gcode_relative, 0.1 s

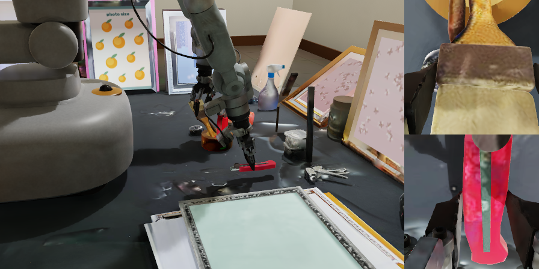R 533 -175 46, 27 -1 -96, 2 100 0, 29. L 443 150 118, -7 5 -100, -77 -64 2, 67. Camera 158 -1218 600, 19 91 -38, 98 -20 0

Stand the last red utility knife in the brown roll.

T1 G91 G1 X-0.5 Y0.5 Z2.4 A0.0 B0.0 C0.0 S0.0
T2 G91 G1 X0.0 Y0.0 Z0.0 A0.0 B0.0 C0.0 S25.7
